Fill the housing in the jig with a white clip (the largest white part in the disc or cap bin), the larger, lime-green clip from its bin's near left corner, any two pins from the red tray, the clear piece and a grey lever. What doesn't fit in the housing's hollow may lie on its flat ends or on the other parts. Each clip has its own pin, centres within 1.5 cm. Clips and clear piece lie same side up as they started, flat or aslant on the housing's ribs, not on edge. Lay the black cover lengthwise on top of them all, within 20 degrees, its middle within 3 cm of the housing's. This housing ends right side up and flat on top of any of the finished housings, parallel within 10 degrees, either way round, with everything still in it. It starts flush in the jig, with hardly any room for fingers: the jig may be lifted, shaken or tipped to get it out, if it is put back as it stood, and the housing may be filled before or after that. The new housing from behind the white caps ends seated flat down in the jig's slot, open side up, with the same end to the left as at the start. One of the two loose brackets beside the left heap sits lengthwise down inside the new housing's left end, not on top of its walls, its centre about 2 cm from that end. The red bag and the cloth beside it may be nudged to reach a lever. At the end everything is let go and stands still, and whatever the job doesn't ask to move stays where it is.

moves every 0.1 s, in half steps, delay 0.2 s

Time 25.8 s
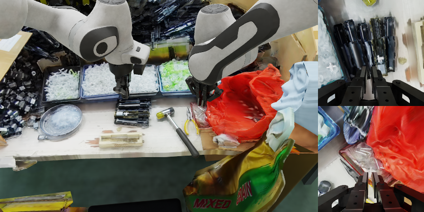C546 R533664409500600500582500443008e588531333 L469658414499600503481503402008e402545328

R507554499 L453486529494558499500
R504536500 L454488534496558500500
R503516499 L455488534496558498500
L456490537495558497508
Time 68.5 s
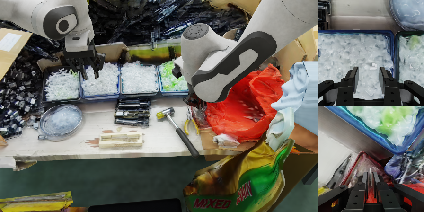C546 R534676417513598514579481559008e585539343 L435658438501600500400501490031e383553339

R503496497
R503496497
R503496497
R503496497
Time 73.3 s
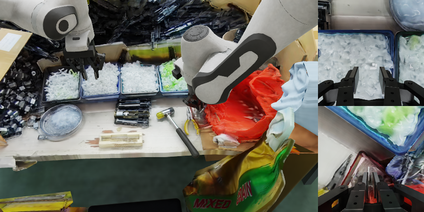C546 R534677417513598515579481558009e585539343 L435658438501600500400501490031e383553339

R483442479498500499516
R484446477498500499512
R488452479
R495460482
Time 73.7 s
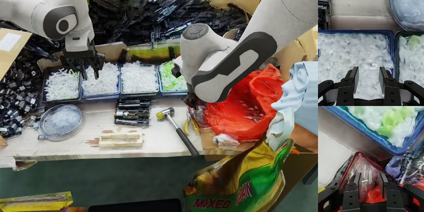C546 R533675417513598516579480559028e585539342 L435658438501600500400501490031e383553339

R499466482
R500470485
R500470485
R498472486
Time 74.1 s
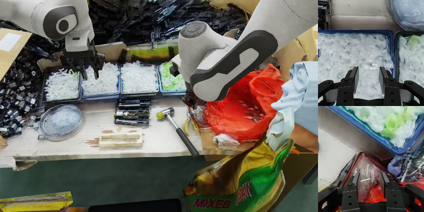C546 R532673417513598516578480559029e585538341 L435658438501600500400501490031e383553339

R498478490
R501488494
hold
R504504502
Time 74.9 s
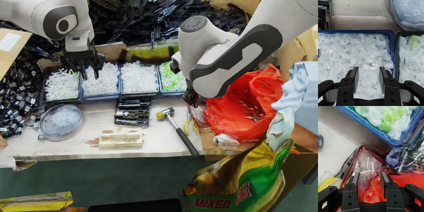C546 R533669414514598514579480558029e587535338 L435658438501600500400501490031e383553339

R494504504
R496504505
R496504505
R496504505
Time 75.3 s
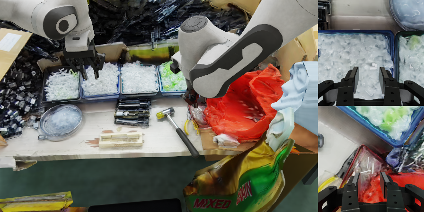C546 R532669414514598514579480559029e587535338 L435658438501600500400501490031e383553339

R497504505498516504500
R497504505499532506500
R499502506499546506500
R500502504501554507500
R502502505500558504500
R503502503500558504500
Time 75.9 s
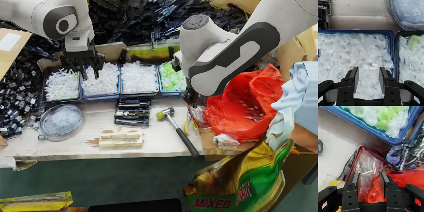C546 R532670414512599511586484548029e587536339 L435658438501600500400501490031e383553339

R505500504500558504500
R504500502500560504500
R504500502501560503500
R504500502501560503500
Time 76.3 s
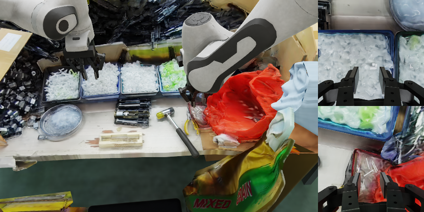C546 R532670415510599508596488526029e587536339 L435658438501600500400501490031e383553339

R504500502499558502500
R502500501498558504500
R502500501498560504500
R502500501499560502500
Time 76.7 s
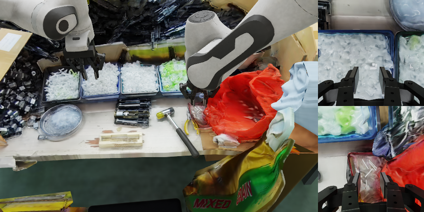C546 R532670415507600504600493496029e587536340 L435658438501600500400501490031e383553339

R502500501501560503500
R500500500501558503500
R500500500500558504500
R500500500500558504500
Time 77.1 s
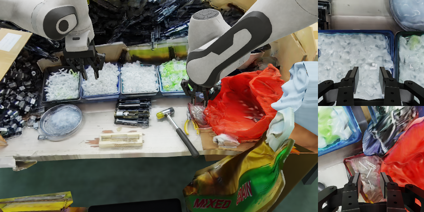C546 R533670415504600501595496468029e587536340 L435658438501600500400501490031e383553339

R502500501500560504500
R502500501502560505500
R500500500504542502500
R501500498504526500500
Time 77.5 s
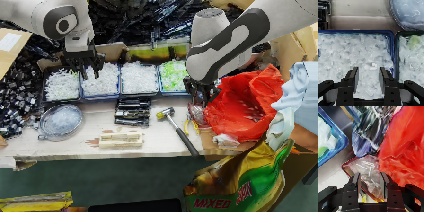C546 R533670415501600498582498443029e586536340 L435658438501600500400501490031e383553339

R500500496503516499500
R500500496503510499500
R502500496503508499500
R502500496503508497500
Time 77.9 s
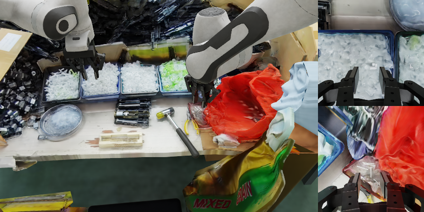C546 R533670415499600498575499434029e586536340 L435658438501600500400501490031e383553339

R502500496503506497500
R502500496
hold
R504496500
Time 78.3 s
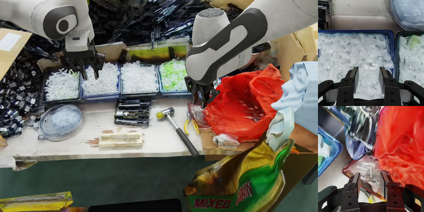C546 R533671415500600499573499432029e586536339 L435658438501600500400501490031e383553339

R506496501
R504496502
R504496500
R503496499
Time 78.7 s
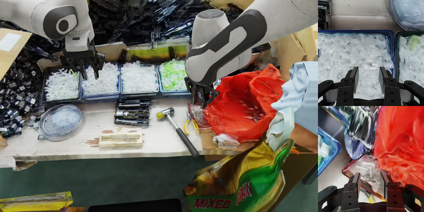C546 R533671415500600500572500431029e585536339 L435658438501600500400501490031e383553339

R503496499
hold
hold
hold
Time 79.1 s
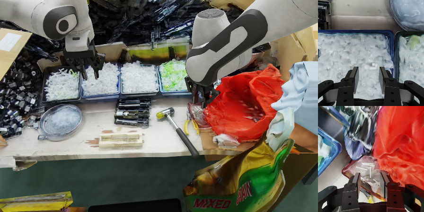C546 R533670415501600500573500431029e585536339 L435658438501600500400501490031e383553339

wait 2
R501502503509506491500
R500502504518510480500
R500504504525514470488
R496504500529516465488
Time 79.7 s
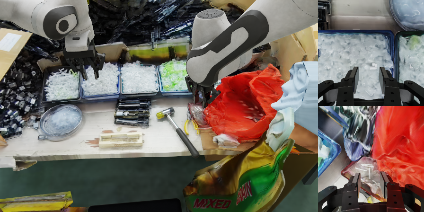C546 R534670416503600502572499430029e585536338 L435658438501600500400501490031e383553339

R494506499530516463491
R498508504530518463500
R502512510531518461490
R503512517531520461490
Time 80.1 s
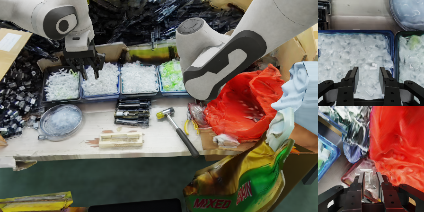C546 R534670415520597516566499425017e578536333 L435658438501600500400501490031e383553339

R501516522529518461494
R497518525528518462500
R495522526521512474500
R493526525512508484500
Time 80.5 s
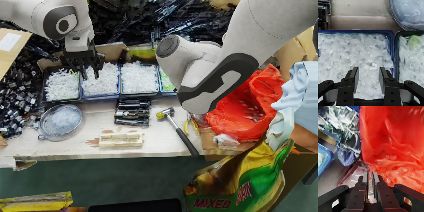C546 R535670414539588527559499419007e570538329 L435658438501600500400501490031e383553339

R495526524507504490500
R501522522504502491500
R501520518503502493500
R498516514503502495500
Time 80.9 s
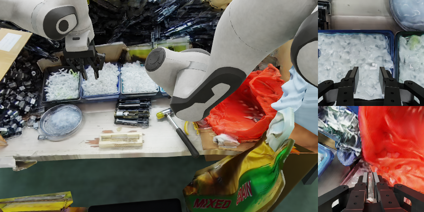C546 R534673414545584531556500417007e565542328 L435658438501600500400501490031e383553339

R494512513
R493508515
R493506515
R493506515
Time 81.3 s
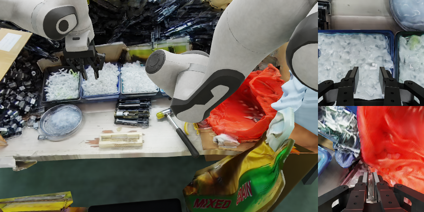C546 R535675415546583531556500417007e564543329 L435658438501600500400501490031e383553339

R495508511
R497506507
R498504504
hold
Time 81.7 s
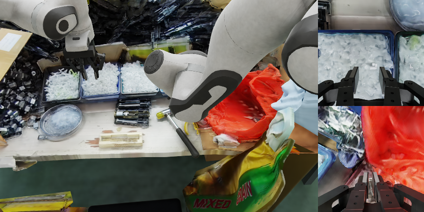C546 R535675417547582531556500417007e563545329 L435658438501600500400501490031e383553339

hold
R501496498
R502498496
R500498496
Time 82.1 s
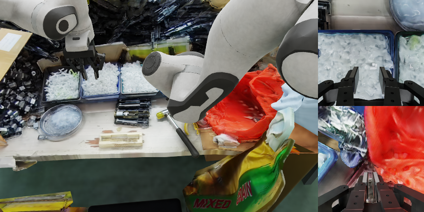C546 R534676417548582532556500417007e562546329 L435658438501600500400501490031e383553339

R500498496
R501498494
R501498494
R501498494
R501500494
R503502495
R503504495
R503506495
R503506495
R503504495
R502504496
R502504496
R502504496
R502504496
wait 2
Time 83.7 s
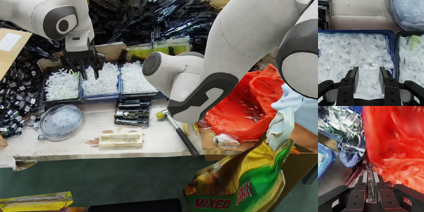C546 R535676417548582531555499417007e562546329 L435658438501600500400501490031e383553339

hold
hold
hold
hold
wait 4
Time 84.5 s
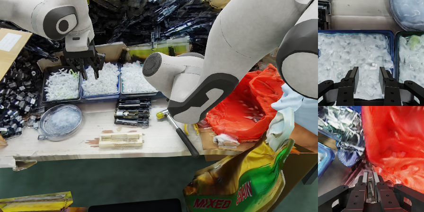C546 R535677416548582531555499417007e562546329 L435658438501600500400501490031e383553339

R499500502
R499502502
R499504502
R500504500
R500506500
R500508500
R499506502
R501506503
R500506504
R500506504
R500504504
R500504504
R500504504
R500504504
R498504504
R499504502
R499502502
R498502504
hold
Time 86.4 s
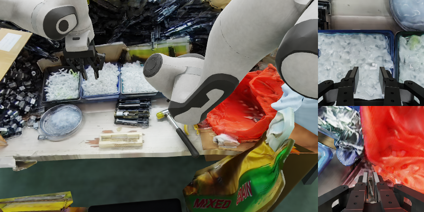C546 R535678416548582531555499417007e562546329 L435658438501600500400501490031e383553339

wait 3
R499502502
R499504502
R500502500501500498494
R500502500501500498494
hold
hold
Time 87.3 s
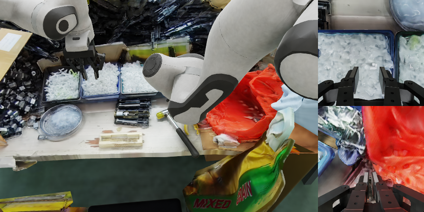C546 R534678417548582531555500417004e562547330 L435658438501600500400501490031e383553339

hold
hold
hold
hold
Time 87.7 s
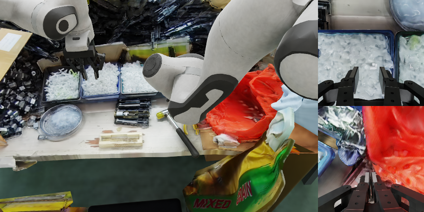C546 R534678417548582532555500417002e562547330 L435658438501600500400501490031e383553339

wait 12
R502500496
R502498496
R502494496
R502492496
R502490496
R502486496
R501478498
R500472500
R500472500
R500472500
R500472500
R500472500
R500474500
R502476501
R504484500
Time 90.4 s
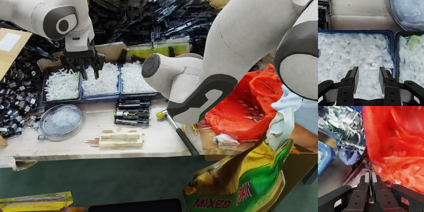C546 R534677417549581532555500417002e562546329 L435658438501600500400501490031e383553339

R505494498
R508502497
R508506497
R505504498
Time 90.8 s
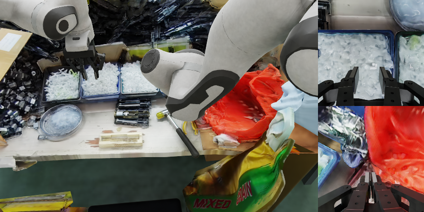C546 R534674417548582532555500416002e563545329 L435658438501600500400501490031e383553339

hold
hold
R498500504
R498500504
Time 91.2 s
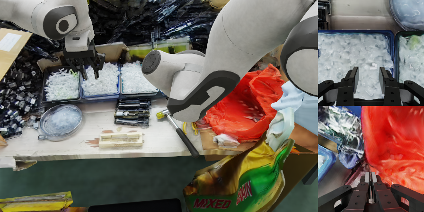C546 R535674416549581531555499417002e563545329 L435658438501600500400501490031e383553339

R497500503
R497500503
R497502503
R497502501
R497502501
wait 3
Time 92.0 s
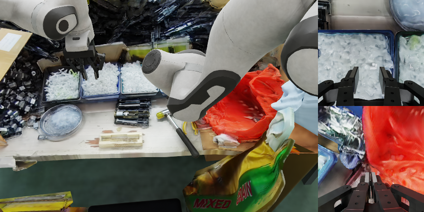C546 R535674417549582532555499417002e563545329 L435658438501600500400501490031e383553339

hold
R495480497
R486460496
R472442494499502502498
R459432490499506502498
R437444484496516505498
R417464479494524508498
R410482480494528508498
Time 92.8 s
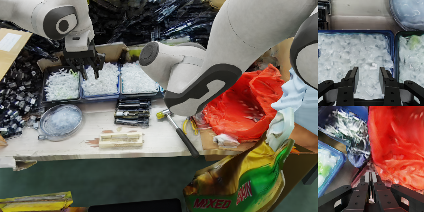C546 R531667417546583532555501416002e564542327 L435658438501600500400501490031e383553339

R406496485494530508498
R403506490494534508498
R404512493497536507498
R401514496496536509498
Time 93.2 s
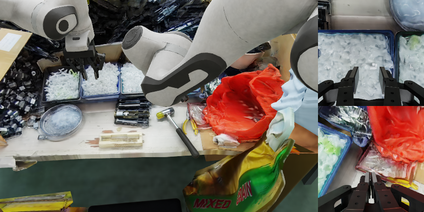C546 R520662413544586525546502411002e564543326 L435658438501600500400501490031e383553339

R399514495496538509498
R401514496496538509498
R399512495496538509498
R397512494495538511498
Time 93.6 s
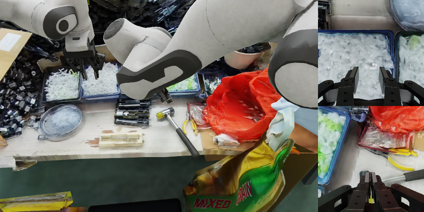C546 R504662411541590515531502405002e558550329 L435658438501600500400501490031e383553339

R400512493495538511498
R405518496496534509498
R417522499497530507498
R429526500496528505498
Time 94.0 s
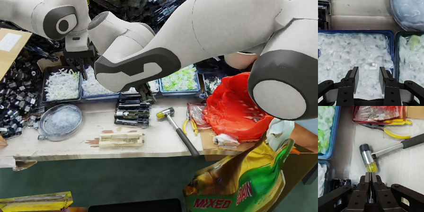C546 R491661409536593507516501401002e554559332 L435658438501600500400501490031e383553339

R440528501496524505498
R455524501497520503498
R471526502497516501498
R485526500498512499498
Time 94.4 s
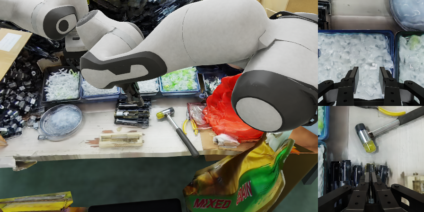C546 R481663409533594503506501400002e551569335 L435658438501600500400501490031e383553339

R493528497498510499498
R496528494498510499498
R496526494498510499498
R494526495498508499498
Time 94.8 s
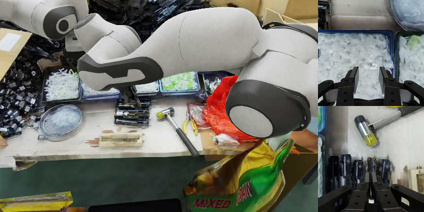C546 R479666409533595502504500400002e549574336 L435658438501600500400501490031e383553339

R493524497497508501498
R493518497499508502498
R492514498499508502498
R492510498499508502498
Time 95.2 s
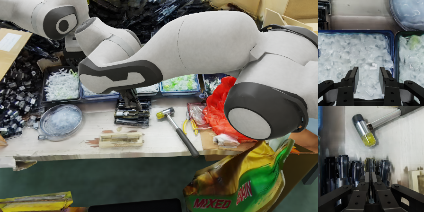C546 R480669409533594501504500400002e549575336 L435658438501600500400501490031e383553339

R492510498499508502498
R492510498499508502498
R494508499499506502498
R496506500
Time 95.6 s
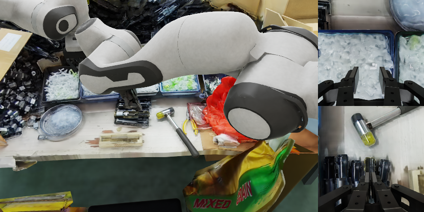C546 R479669409533594501503500400002e549575337 L435658438501600500400501490031e383553339

hold
hold
hold
R502496496
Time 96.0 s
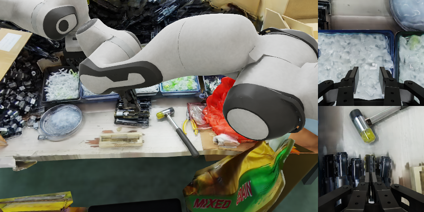C546 R478671409532595500500500400002e549577337 L435658438501600500400501490031e383553339

R503498497
R503498497
hold
hold
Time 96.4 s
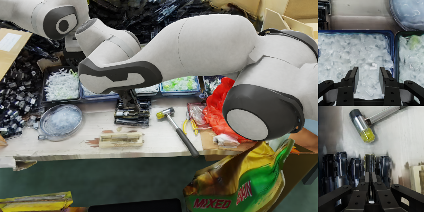C546 R478670409532595500500500400002e549577337 L435658438501600500400501490031e383553339

R500504500
R499510502
R500514500
R501518498
R500514500
R499510502
R497504503
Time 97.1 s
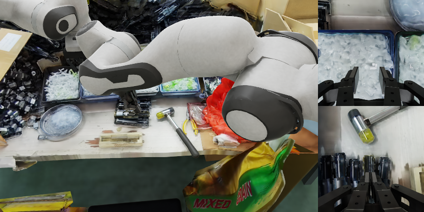C546 R479672408533594499500499400002e549578338 L435658438501600500400501490031e383553339

R497502503
R497502503
R497502503
R497502503
R497502503
R497502503
hold
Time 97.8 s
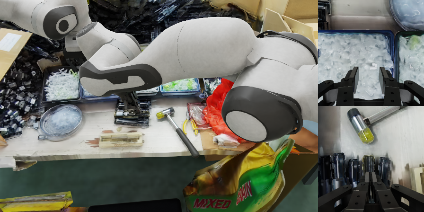C546 R479673408533594499500499400002e549578338 L435658438501600500400501490031e383553339

hold
hold
hold
R503502499501500498514
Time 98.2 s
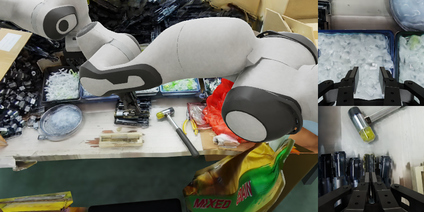C546 R478673409532595500501499400002e549578338 L435658438501600500400501490031e383553339

R503500499501500498510
R501500498501500498507
hold
hold
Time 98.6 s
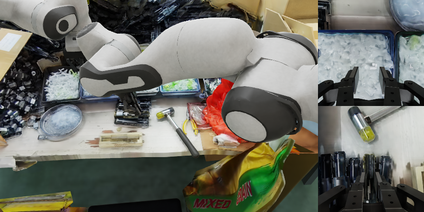C546 R478673409532595500500499400013e549579338 L435658438501600500400501490031e383553339

hold
hold
hold
hold
R504498502
R503498503
R503498503
R504498502
R504498502
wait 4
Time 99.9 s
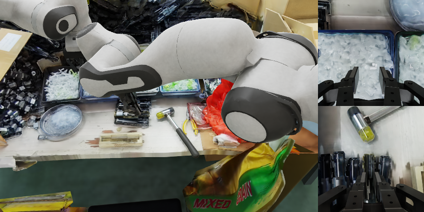C546 R478673408533594500500500400012e549579337 L435658438501600500400501490031e383553339

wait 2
R500490500 L494512504500506500490
R503480499 L486526507500512500490
R503452497 L486530507500512500492
R506426496 L487530505502510501500
